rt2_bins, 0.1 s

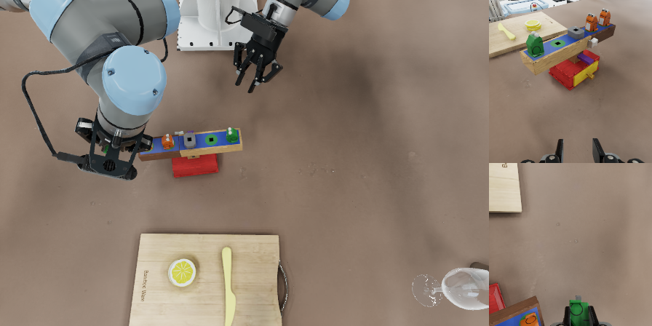R 542 -227 190, -13 -41 -90, -11 -90 43, 24. L 317 64 88, 54 -42 -73, -61 -79 0, 38. Camera 848 10 803, -39 5 -92, 5 100 4

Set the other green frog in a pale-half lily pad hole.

0 128 130 130 130 130 128 254 128 128 128 128 128 128 146
